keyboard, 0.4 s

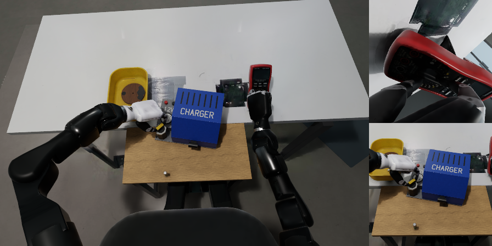R 256 780 455, 37 53 76, -50 -58 64, 23, tips -6 89 168, -6 137 177, -16 96 119, -34 97 119, -51 98 109. L -128 774 326, 20 97 -14, 80 -9 59, 30, tips -14 93 170, -15 147 177, 1 103 122, 22 107 121, 38 109 117. Camera 853, -4 91 40, 100 5 0

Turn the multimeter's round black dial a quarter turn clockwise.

R> d5 r11 s19 q4 l4 z5 L> a1 f1 z16 thumb -1 -3 1 index 0 4 0
